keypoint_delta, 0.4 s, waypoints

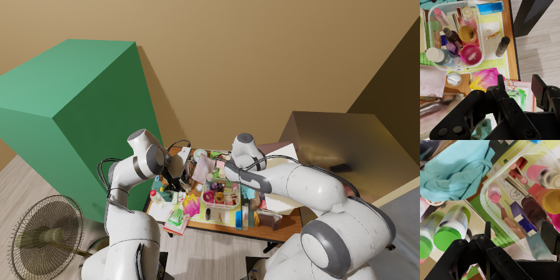R 156 903 525, -1 100 4, -74 2 -67, 63. L -103 771 392, 42 90 -11, -25 0 -97, 39. Camera 1123, 1 75 66, 100 -2 0

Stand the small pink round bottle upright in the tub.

R534498666501501484503498496 L500500500498500495501500504
